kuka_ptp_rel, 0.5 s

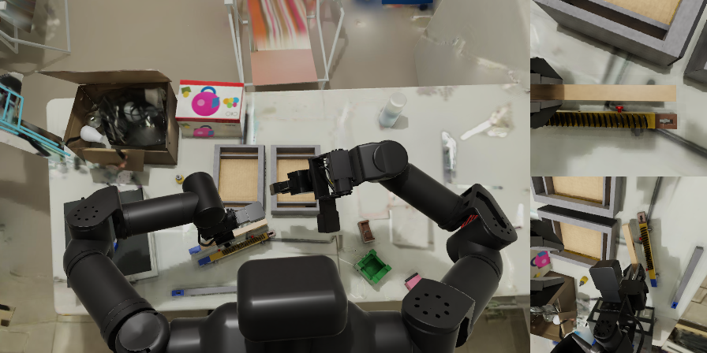R joints -49 -44 55 -110 37 -44 54, 363 -10 276, 10 62 -78, -24 78 58, 30. L joints 115 138 82 -111 77 73 18, 287 153 53, 0 -1 -100, -94 -35 0, 16. Camera 36 23 1308, 33 0 -94, -3 -100 -1

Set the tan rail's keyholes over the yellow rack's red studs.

R: GRIP(30.1)
L: PTP_REL {A1 -1.03, A2 0.43, A3 -2.31, A4 0.89, A5 -0.13, A6 -1.95, A7 -0.37}
L: GRIP(0.0)
